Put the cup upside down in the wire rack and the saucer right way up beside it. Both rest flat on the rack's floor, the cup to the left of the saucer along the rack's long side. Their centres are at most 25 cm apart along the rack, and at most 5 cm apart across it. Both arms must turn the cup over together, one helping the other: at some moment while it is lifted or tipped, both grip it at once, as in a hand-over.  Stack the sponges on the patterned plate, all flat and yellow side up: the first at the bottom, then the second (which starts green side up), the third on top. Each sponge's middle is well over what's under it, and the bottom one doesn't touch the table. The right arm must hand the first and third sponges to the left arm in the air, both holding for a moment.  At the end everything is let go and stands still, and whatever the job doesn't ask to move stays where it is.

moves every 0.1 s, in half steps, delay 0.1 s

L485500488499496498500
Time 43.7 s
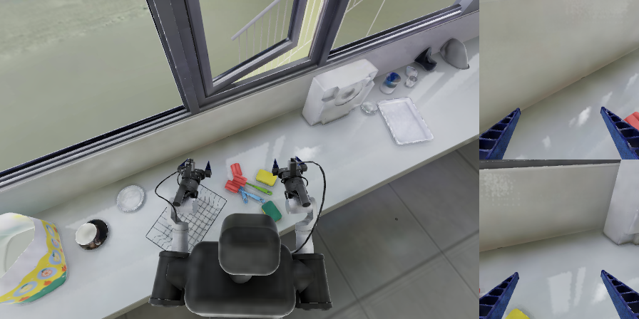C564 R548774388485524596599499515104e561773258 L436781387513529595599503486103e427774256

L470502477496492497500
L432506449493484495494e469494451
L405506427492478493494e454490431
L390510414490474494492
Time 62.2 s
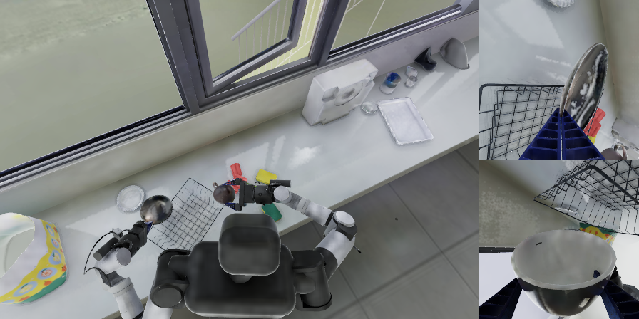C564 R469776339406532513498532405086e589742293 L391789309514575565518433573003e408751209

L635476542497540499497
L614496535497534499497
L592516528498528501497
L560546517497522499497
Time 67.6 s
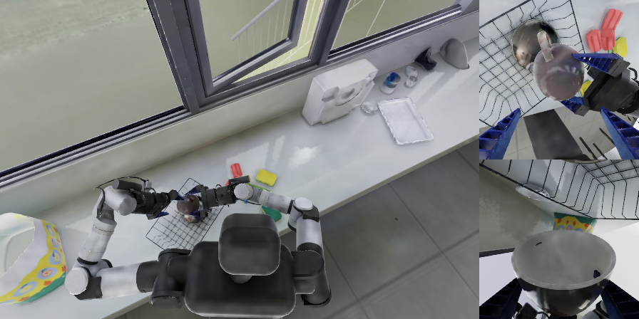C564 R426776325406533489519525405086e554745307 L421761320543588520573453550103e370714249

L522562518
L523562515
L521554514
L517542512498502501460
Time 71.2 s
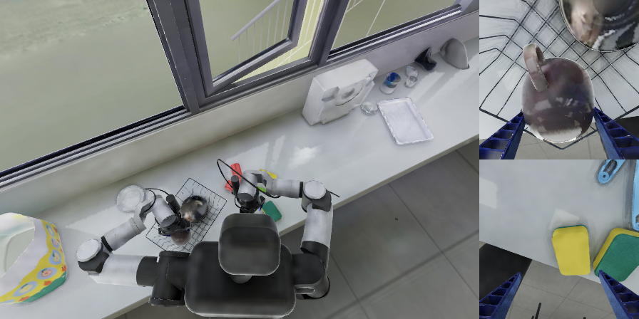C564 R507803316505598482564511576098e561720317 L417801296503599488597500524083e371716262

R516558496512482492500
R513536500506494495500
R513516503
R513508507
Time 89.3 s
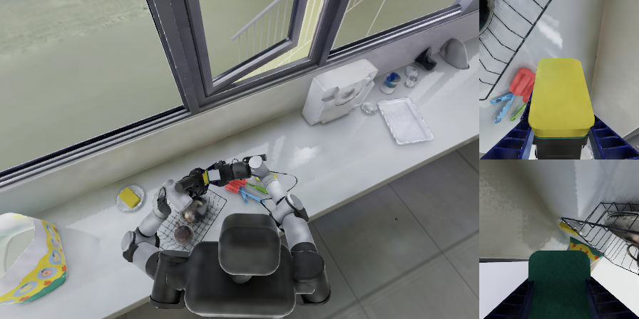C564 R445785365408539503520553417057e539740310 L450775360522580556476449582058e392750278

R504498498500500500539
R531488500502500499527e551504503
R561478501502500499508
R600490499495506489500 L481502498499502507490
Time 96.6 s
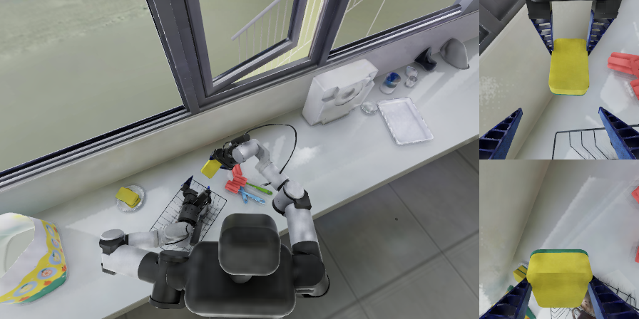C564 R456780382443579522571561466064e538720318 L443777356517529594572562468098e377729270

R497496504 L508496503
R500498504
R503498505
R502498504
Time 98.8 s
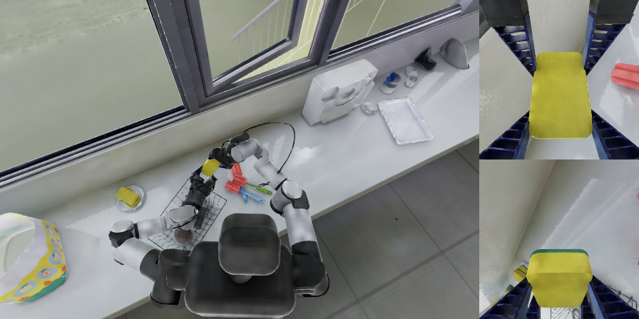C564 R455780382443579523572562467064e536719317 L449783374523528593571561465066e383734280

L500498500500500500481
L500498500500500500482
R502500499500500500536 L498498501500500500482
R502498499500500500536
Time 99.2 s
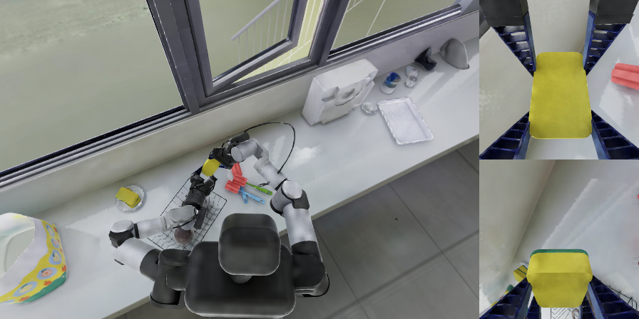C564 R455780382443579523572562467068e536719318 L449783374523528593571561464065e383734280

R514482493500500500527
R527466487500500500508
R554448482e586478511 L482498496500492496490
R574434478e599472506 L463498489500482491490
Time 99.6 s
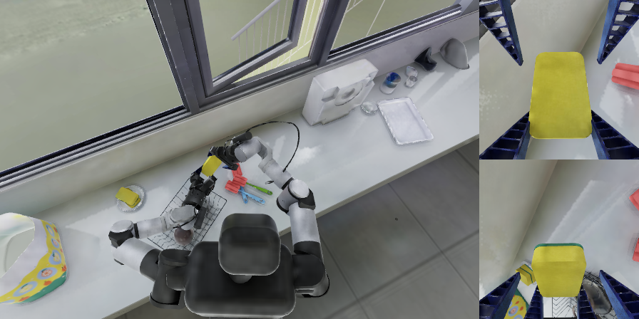C564 R460774381443579524571562466100e545718318 L448782374522528594572561465065e382734279

R597444487 L420500475498464483490
R600456490 L386498465499448476490
R601468496 L369500458498442474490e489522443
R590470497 L367500457499440471490e492520444
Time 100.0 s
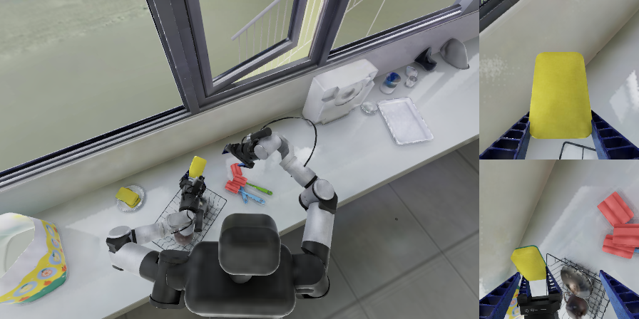C564 R481763379443579524572561467100e564714318 L430782369497527596586549489065e381736273

R563480497 L361500456498436470490
R539488498 L363498455498436470490
R513496496 L364494456499436471490
L362494457500438473490
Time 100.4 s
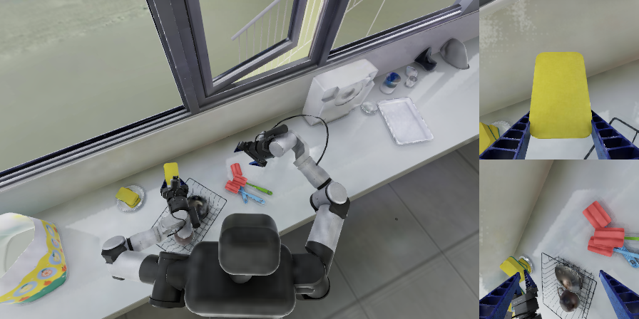C564 R493759379443579524572562467100e573712315 L400782360459533585590529532065e379737265

R498500496 L362494457500438473490e493496472
L360494456499436471490e494500474
L360494456501434470490
L360492456500436473490
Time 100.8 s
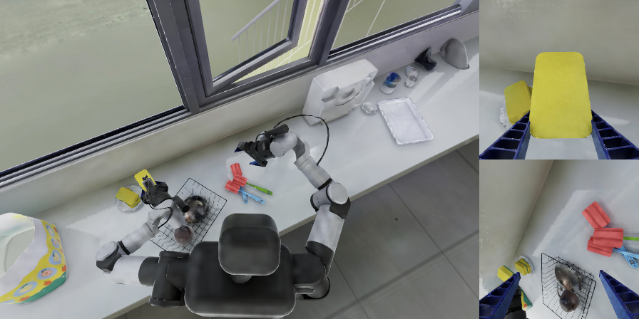C564 R493759379443579524572562467100e573712315 L368781349432548555566509575065e377736262

L377506461501440475490
L394520466502444477490
L442538482500460482490
L479544493499474489490
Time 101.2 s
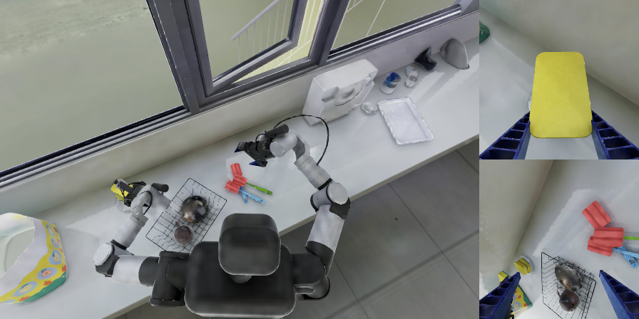C564 R493759379443579523572562467100e574712315 L349784343425559530537501593065e377735263

L498534496499488494490
L499510498
hold
hold
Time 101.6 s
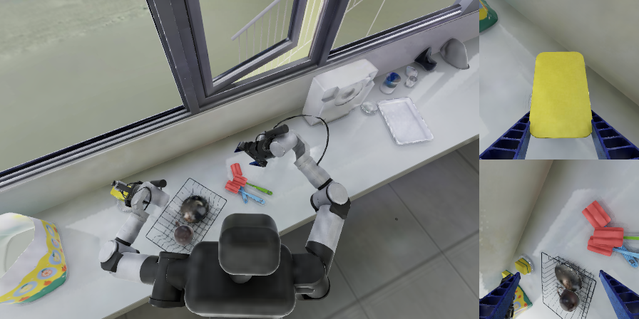C564 R493759379443579523571562467100e574712315 L347789343425562523529499596065e380739266

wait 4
L492514502
L484528504
L476550505
L470566506
L474564502
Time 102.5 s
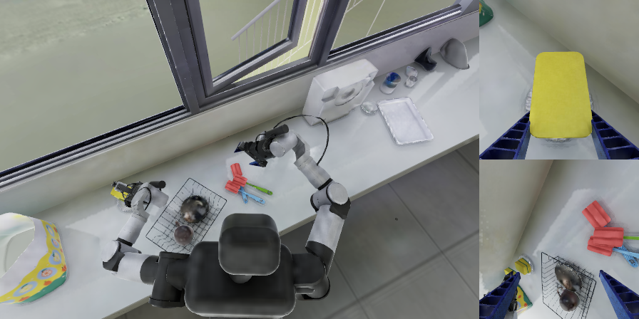C564 R493759379443579523571562467100e574712315 L343799344425562524530499596065e381741266

L480554501
L490540503499500498526
L496532500499500498526
L498514501500500500519
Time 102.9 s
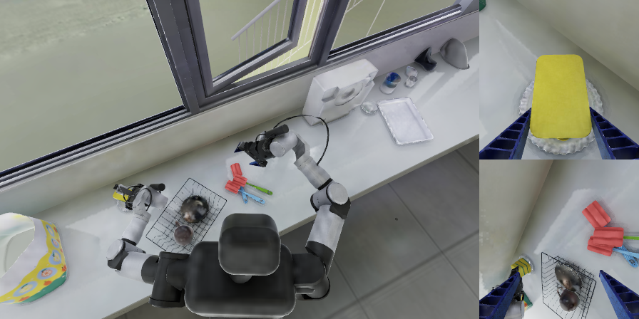C564 R493759379443579523571562467100e574712315 L340807345426563523529499596078e383744266

L502506499
L513462498
L521428494
L535386494
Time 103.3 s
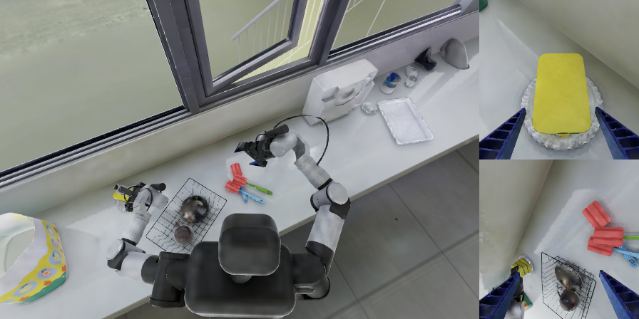C564 R493759379443579523571562467100e574712315 L342801344425563522529500596089e382742266

L551368486
L543390492e485472501
L532426497e491480504
L517464498
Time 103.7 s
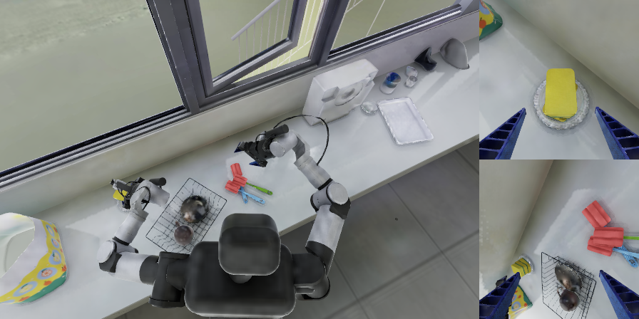C564 R493759379443579523571562467100e574712315 L350781341425563522529500596089e379736266

L504486503
hold
hold
hold
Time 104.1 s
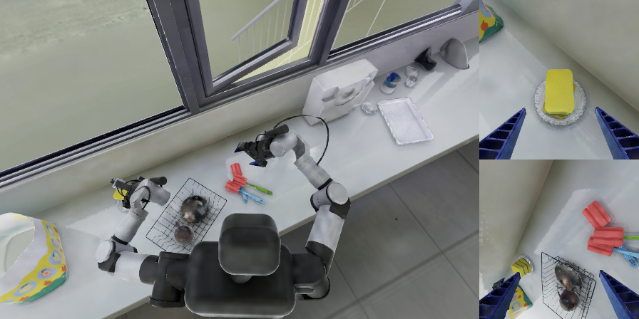C564 R493759379443579523571562467100e574712315 L352778341426563523529500596089e378735266

hold
hold
hold
hold
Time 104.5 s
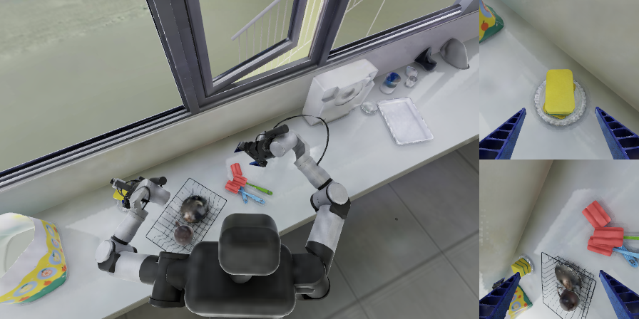C564 R493759379443579523571562467100e574712315 L351778341426563523529500596089e378735266

hold
hold
hold
hold
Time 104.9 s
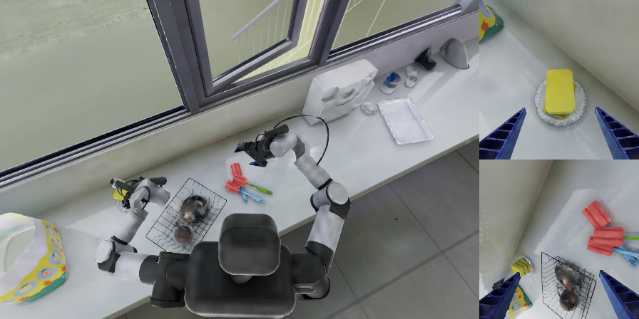C564 R493759379443579523571562467100e574712315 L351778341426563523529500596089e378735266

hold
hold
hold
hold
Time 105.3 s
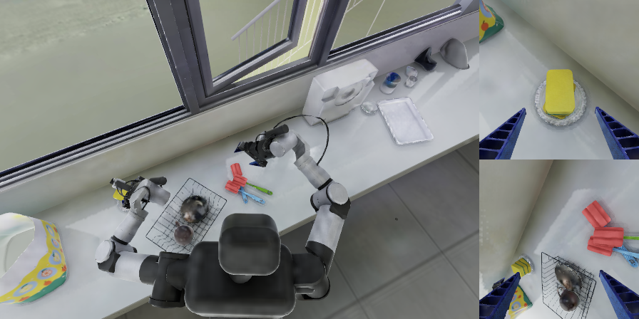C564 R493759379443579523571562467100e574712315 L351778341426563523529500596089e378735266

done
